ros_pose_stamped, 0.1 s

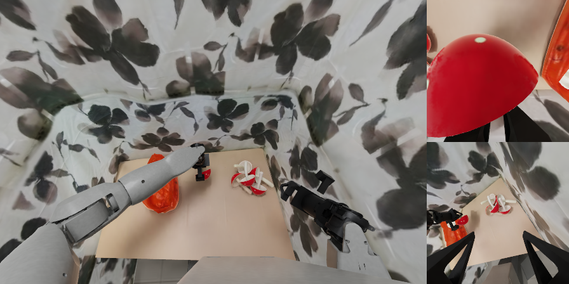R 318 -224 392, 57 8 -82, -39 -85 -36, 89. L 542 133 136, 15 1 -99, -8 100 -1, 17. Base. Head 0 58. Camera 162 59 978, 54 0 -84, 0 -100 0
right_pose: {position: {x: 0.3179, y: -0.2241, z: 0.3922}, orientation: {x: -0.920, y: 0.247, z: -0.279, w: 0.119}}
right_gripper: {position: 0.0891}
left_pose: {position: {x: 0.5419, y: 0.1334, z: 0.1364}, orientation: {x: -0.042, y: 0.996, z: 0.000, w: 0.075}}
left_gripper: {position: 0.0169}
base: {forward: 0.0000, left: 0.0000, turn_left: 0.000}
head: {pan: 0.000, tilt: 1.007}

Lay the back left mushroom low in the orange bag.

right_pose: {position: {x: 0.3179, y: -0.2241, z: 0.3922}, orientation: {x: -0.920, y: 0.247, z: -0.280, w: 0.119}}
right_gripper: {position: 0.0890}
left_pose: {position: {x: 0.5345, y: 0.1572, z: 0.1358}, orientation: {x: -0.048, y: 0.996, z: 0.021, w: 0.072}}
left_gripper: {position: 0.0000}
base: {forward: -0.0002, left: 0.0003, turn_left: 0.000}
